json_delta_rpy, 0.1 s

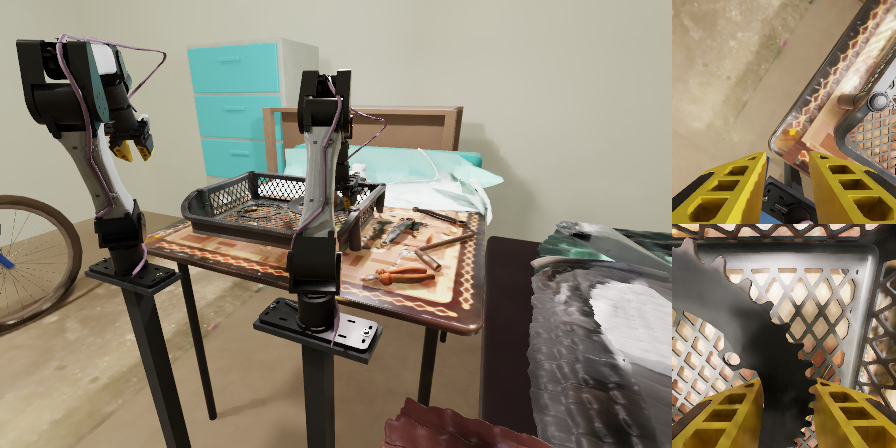R 429 -96 62, 13 0 -99, 1 -100 1, 32. L 183 383 217, 29 18 -94, 57 -82 1, 31. Camera -414 -449 373, 85 37 -37, 40 -92 -1

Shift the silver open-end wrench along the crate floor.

{"right": {"grip": 0.00}, "left": {"grip": 0.34}}
